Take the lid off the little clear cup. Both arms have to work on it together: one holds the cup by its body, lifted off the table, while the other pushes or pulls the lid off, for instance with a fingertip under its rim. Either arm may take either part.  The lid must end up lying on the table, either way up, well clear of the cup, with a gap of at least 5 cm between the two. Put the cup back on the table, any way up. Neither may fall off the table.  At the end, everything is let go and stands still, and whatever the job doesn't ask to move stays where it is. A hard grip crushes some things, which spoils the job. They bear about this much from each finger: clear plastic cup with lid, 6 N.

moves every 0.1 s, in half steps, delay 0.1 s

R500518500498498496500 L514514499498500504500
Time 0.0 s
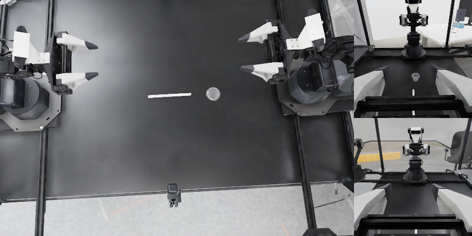C576 R535665331400493494494499600066 L449670328600500508508503400066

R502538502496498492500 L528526501498500506500
R504570502499498486500 L558552501497502512500
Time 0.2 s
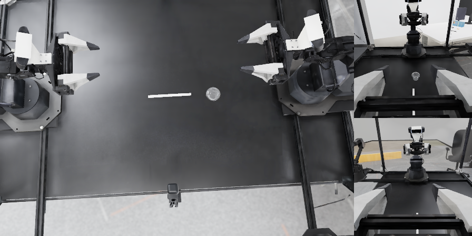C576 R535666331400494493493501600066 L449671328600501508508503400066

R504598502503500480500 L578568503497502514500
R504616502505500476500 L592576504497500516500
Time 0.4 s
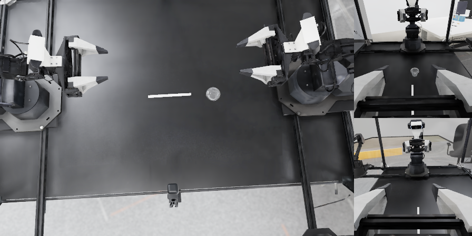C576 R536673331400499493493502600066 L455678327599507507507503400066

R504622502503500474500 L596572504497500516500
R506620502503500474500 L598572502497502516500
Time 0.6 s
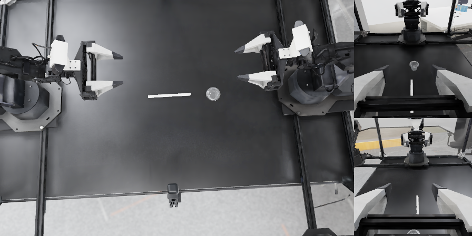C576 R536684331400506493493502600066 L463687328599514506506503400066

R506622502503500474500 L598574504499500516500
R508620504503500474500 L598570504499500514500
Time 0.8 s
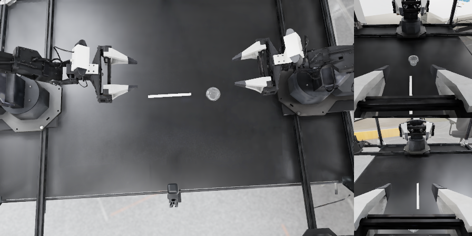C576 R537695331401515492493501600066 L472695328598521506505503400066

R508620504503502476500 L598570504499500514500
R508618504503502476500 L598568504499500514500
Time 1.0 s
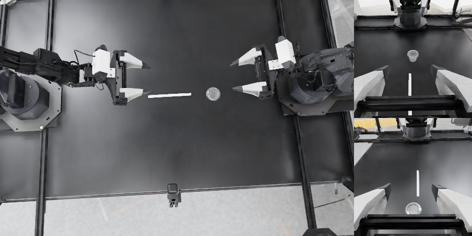C576 R537705331403523493493501600066 L480703328596528505505503400066

R510616502503500476500 L598564502499502514500
R510598500501500480500 L584550504498500510500
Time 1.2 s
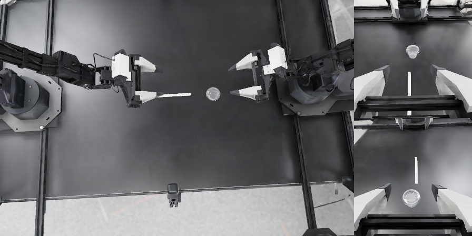C576 R538716332405531494494501600066 L488711328594534505505503400066

R508580500501500484500 L570540505498500508500
R508554500502500490500 L550518502498500504500
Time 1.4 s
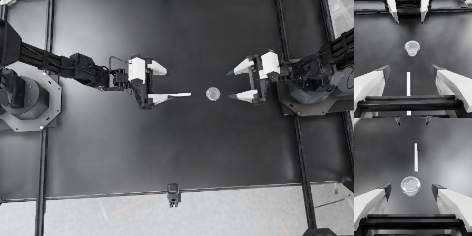C576 R538725332407537494494501600066 L495718328592539505504503400066

R508536498502498494500 L536502500
R504514498 L522488503
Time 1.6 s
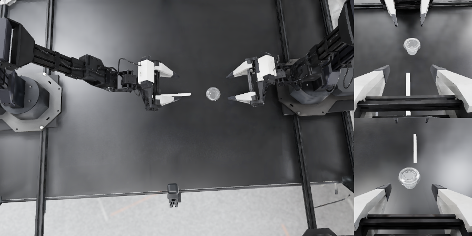C576 R539730332409541495495501600066 L499722328591541504504503400066

R502502496 L514480501
R502496498 L510474502
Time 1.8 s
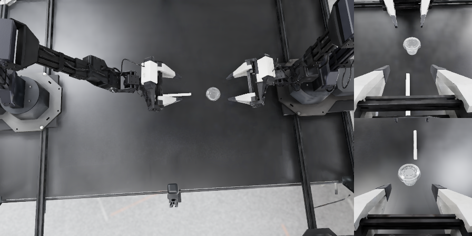C576 R539731332409541495495501600066 L500723328591542504503503400066

R500496498 L508472500
R500496498 L508468502498498494500
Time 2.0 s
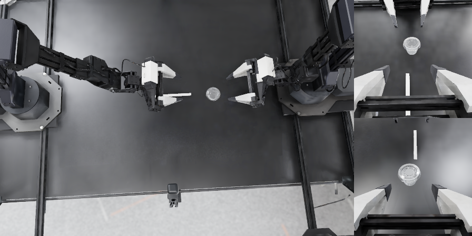C576 R539732332409541495495501600066 L500724328591542504503503400066

R502496498 L508472502498498494500
L506474502
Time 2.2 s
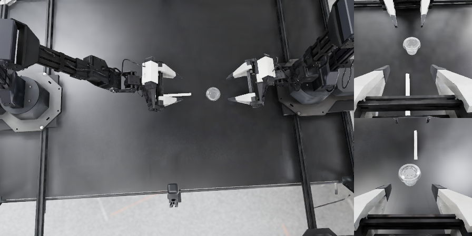C576 R539731332409541495494500600066 L500724328591542504503503400066

L504476502
L504480502
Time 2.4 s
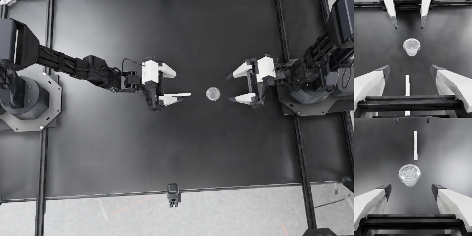C576 R539731332409541495494500600066 L500723328591542504504502400066

L502488502
L502494502
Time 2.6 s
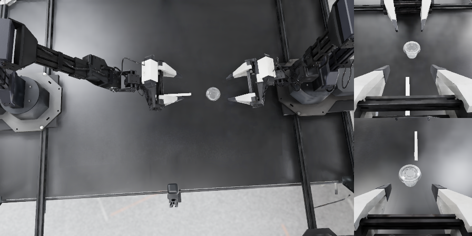C576 R539731332409541494494500600066 L501721328591541504504502400066

L502496502
hold
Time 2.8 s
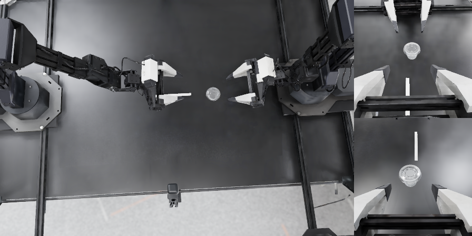C576 R539731332409541494494500600066 L501720328592540504504502400066

hold
hold
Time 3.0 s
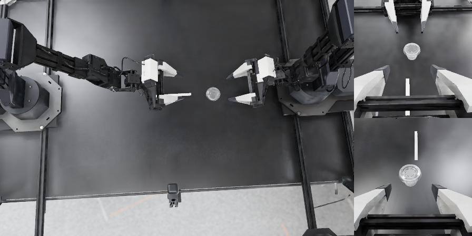C576 R539731332409541494494500600066 L501720328592540504504502400066

hold
R486514497
R476532493500498500500
R455542488500496500495
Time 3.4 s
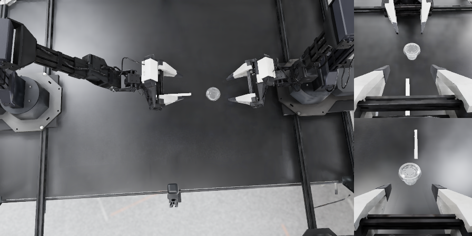C576 R539733332409542494494500600066 L501720328592540504504502400066

R439544487500496502495
R439536487500496502495
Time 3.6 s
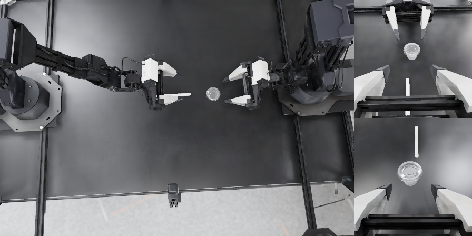C576 R535737331409542494493500600062 L501720328592540504504502400066

R445528488500498502495
R460516492500498502495
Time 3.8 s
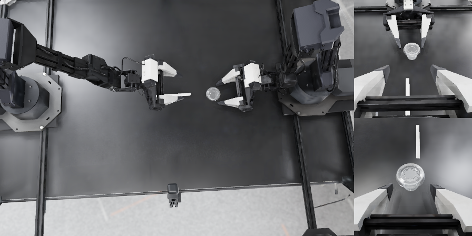C576 R532740331409542493493500600060 L501720328592540504504502400066

R470510493498498502495
R482504495498500502495
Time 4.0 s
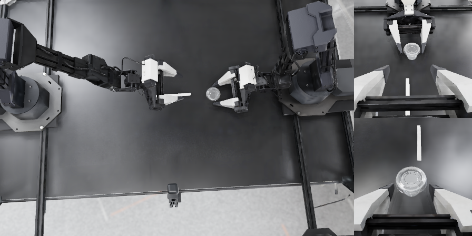C576 R528741330409542493492500600055 L501720328592540504504502400066

R486500499500500502495
R490498498500500502495
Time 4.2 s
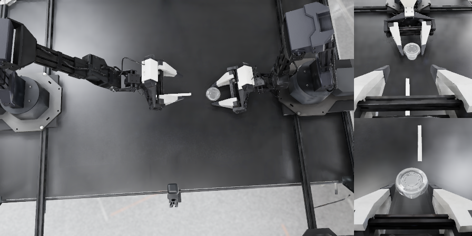C576 R527742330409542492492500600053 L501720328592540504504502400066

R490498498500500502495
R492498496500500502495
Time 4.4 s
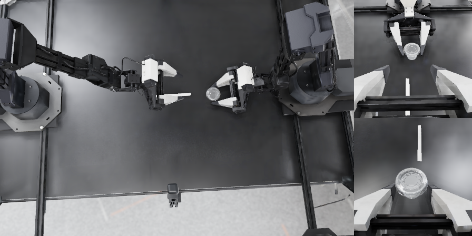C576 R527742330409542493492500600048 L501720328592540504504502400066

R492498496500500502495
R494498496498500502495
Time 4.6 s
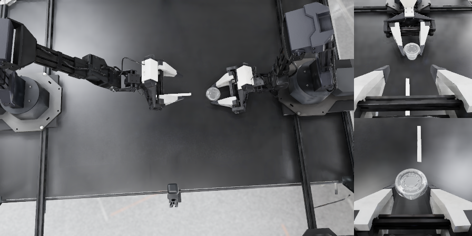C576 R527742330409541493492500600046 L501720328592540504504502400066

R498500500498500500495
R498500500500500500495
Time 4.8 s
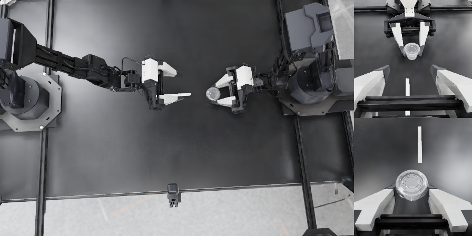C576 R526742330409541493492500600041 L501720328592540504504502400066

R498500500500500500495
R500500500500500500495
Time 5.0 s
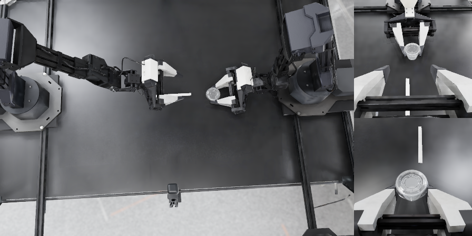C576 R526742329409541493492500600038 L501720328592540504504502400066

R498498500500500500495
R498500502500500500495
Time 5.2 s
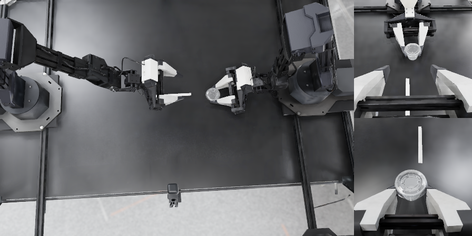C576 R526742329409541493492500600034 L501720328592540504504502400066

R500498500500500500495
hold
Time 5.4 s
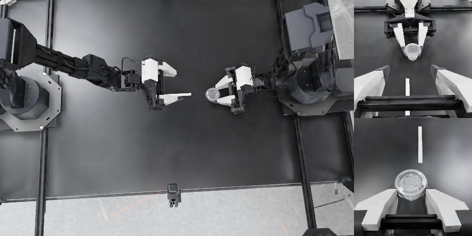C576 R526742329409541492492500600033 L501720328592540504504502400066

hold
R500486500500500500508
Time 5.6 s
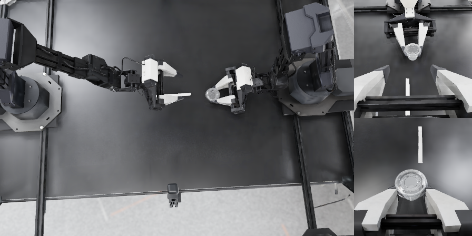C576 R526742329409541492492500600032 L501720328592540504504502400066

R496476502 L504500502500500502500
R476456505500502500500 L508500506500498506500
